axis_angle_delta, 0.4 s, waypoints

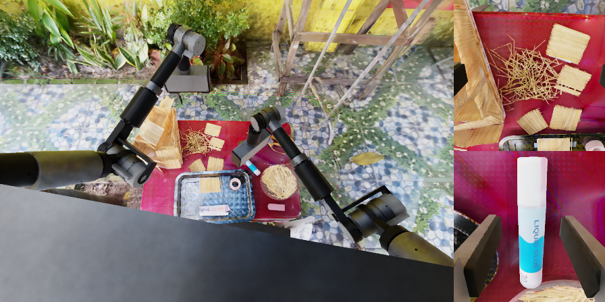R 490 -12 49, 1 1 -100, 78 -63 0, 36. L 634 237 193, 1 0 -100, 18 -98 0, 82. Base. Head 10 66. Camera 145 14 880, 40 7 -91, 17 -99 0

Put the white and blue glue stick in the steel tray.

right position: 0.1 -0.5 -2.6; rotation: -0.03 0.03 -1.00 1.2; gripper: 2.9
left position: 0.0 0.0 0.0
base: 0.0 0.0 0.0
